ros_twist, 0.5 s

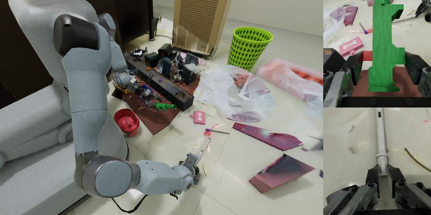R 280 -492 3, 61 16 -78, 26 -97 1, 14. L 340 -111 144, 35 -85 -39, -93 -27 -25, 57. Camera -97 -660 893, 43 53 -74, 77 -63 0

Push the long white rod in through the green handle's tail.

right_twist: {linear: {x: -0.010, y: 0.002, z: 0.112}, angular: {x: 0.05, y: 0.05, z: 0.11}}
right_gripper: {position: 0.000}
left_twist: {linear: {x: 0.045, y: 0.007, z: -0.005}, angular: {x: 0.18, y: -0.45, z: -0.20}}
left_gripper: {position: 0.017}
